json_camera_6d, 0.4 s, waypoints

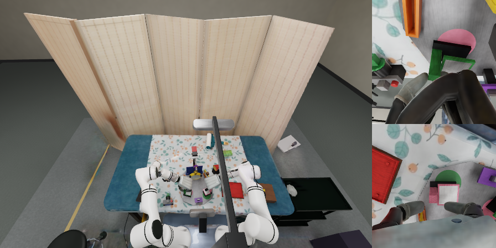R 183 466 1107, 1 70 72, -93 26 -24, 31, tips 1 94 117, -11 124 144, -15 84 77, -31 79 71, -50 84 67. L -10 499 1125, -12 95 28, 99 13 -2, 15, tips 24 97 117, 49 112 137, 39 79 81, 55 75 68, 71 79 61. Camera 1216, -1 -70 -72
{"right": {"position": [0.183, 0.466, 1.107], "rotation": [0.357, 0.667, -0.654, -0.934, 0.262, -0.243], "gripper": 0.031, "thumb": [0.001, 0.094, 0.117], "index": [-0.011, 0.124, 0.144], "middle": [-0.015, 0.084, 0.077], "ring": [-0.031, 0.079, 0.071], "little": [-0.050, 0.084, 0.067]}, "left": {"position": [-0.010, 0.499, 1.125], "rotation": [0.053, -0.275, 0.960, 0.992, 0.128, -0.018], "gripper": 0.015, "thumb": [0.024, 0.097, 0.117], "index": [0.049, 0.112, 0.137], "middle": [0.039, 0.079, 0.081], "ring": [0.055, 0.075, 0.068], "little": [0.071, 0.079, 0.061]}}

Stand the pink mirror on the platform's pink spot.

{"right": {"position": [0.183, 0.466, 1.107], "rotation": [0.357, 0.667, -0.654, -0.934, 0.262, -0.243], "gripper": 0.037, "thumb": [0.001, 0.095, 0.116], "index": [-0.011, 0.124, 0.144], "middle": [-0.015, 0.084, 0.077], "ring": [-0.031, 0.079, 0.071], "little": [-0.050, 0.084, 0.067]}, "left": {"position": [-0.011, 0.488, 1.113], "rotation": [0.053, -0.276, 0.960, 0.992, 0.128, -0.018], "gripper": 0.000, "thumb": [0.023, 0.097, 0.117], "index": [0.049, 0.112, 0.137], "middle": [0.039, 0.079, 0.081], "ring": [0.055, 0.075, 0.068], "little": [0.071, 0.079, 0.061]}}
